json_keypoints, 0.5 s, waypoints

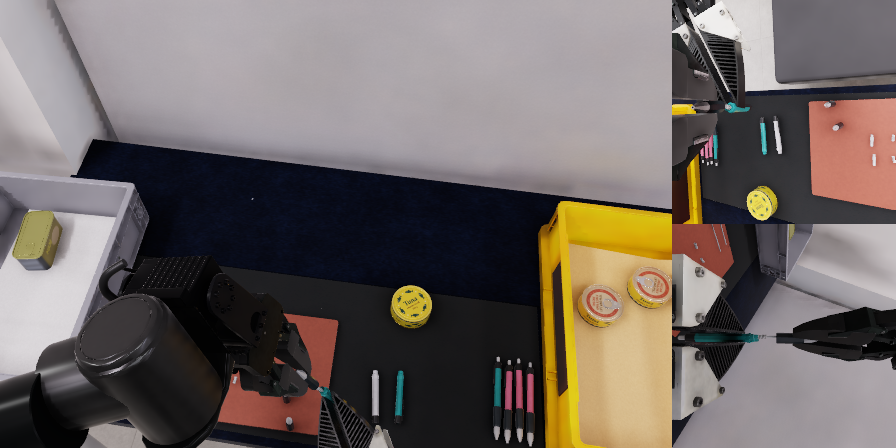R 400 24 216, 88 48 -5, 46 -81 36, 10. L 404 64 294, 5 -39 -92, 100 -1 6, 12. Camera 167 -16 1001, 54 9 -83, 16 -99 0
{"right": {"points": [294.4, -32.7, 222.2, 393.0, 36.5, 211.0, 406.6, 12.4, 221.8]}, "left": {"points": [398.3, 109.9, 404.5, 419.9, 63.4, 294.9, 388.2, 63.8, 293.1]}}

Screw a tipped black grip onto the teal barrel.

{"right": {"points": [294.4, -32.7, 222.3, 395.2, 32.6, 212.8, 404.4, 16.4, 220.1]}, "left": {"points": [398.7, 105.9, 395.2, 414.5, 59.7, 285.2, 394.5, 60.0, 284.0]}}
